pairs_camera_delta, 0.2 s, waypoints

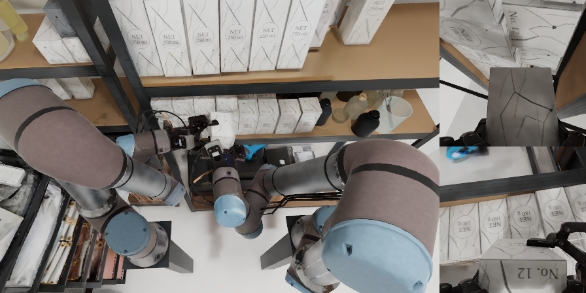R 4 -25 833, -8 -63 77, -99 -5 -14, 78. L -14 -50 850, 90 -18 40, 13 -76 -64, 78. Camera 876, -2 -50 -86

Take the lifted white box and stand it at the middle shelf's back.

R: position x=+0 y=+0 z=+0 rotation rx=-0.1 ry=-0.1 rz=-0.1 grip=+9 | L: position x=+0 y=+0 z=+0 grip=-18
